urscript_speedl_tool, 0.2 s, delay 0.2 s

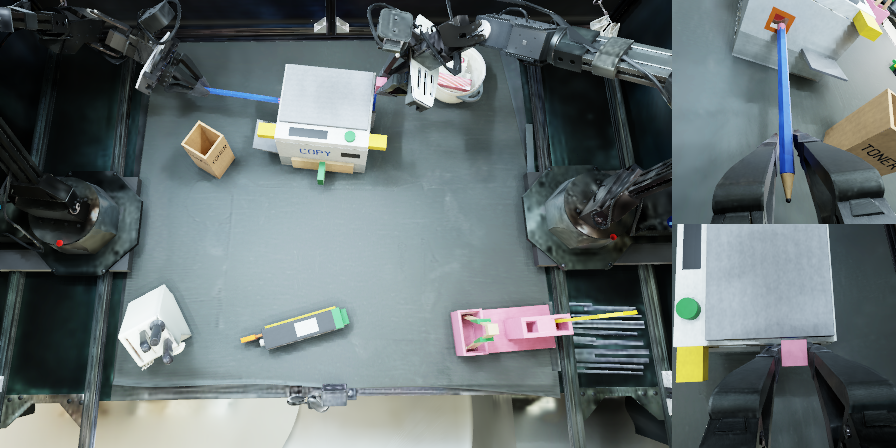R 82 748 449, -64 77 7, 11 0 99, 18. L -257 834 490, 85 42 -31, -10 -46 -88, 10. Camera 906, 0 97 25, 100 0 0

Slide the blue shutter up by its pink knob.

speedl(in_tool([0.000, 0.000, 0.000, 0.00, 0.00, 0.00]), a=5) # right
rq_move(255) # right
speedl(in_tool([-0.004, 0.000, 0.002, 0.00, 0.00, 0.00]), a=5) # left
rq_move(255) # left
